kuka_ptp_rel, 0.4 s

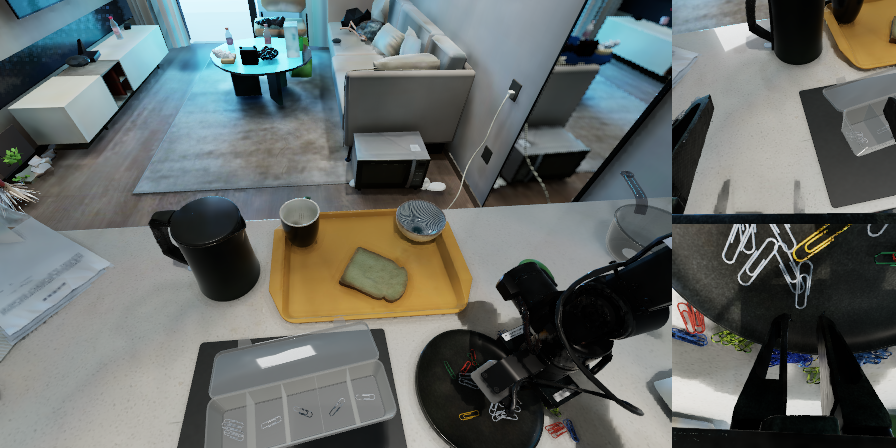R joints 14 120 -56 9 -8 -98, 316 -267 41, 2 -8 -100, 93 37 -1, 16. L joints 0 1 0 -4 -4 7, 148 322 285, 96 -8 -26, -10 -99 -8, 101. Camera 170 37 573, 68 -1 -74, 0 -100 0

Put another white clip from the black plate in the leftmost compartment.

R: PTP_REL {A1 -0.16, A2 2.90, A3 0.22, A4 -2.61, A5 0.12, A6 -0.64}
R: GRIP(15.7)
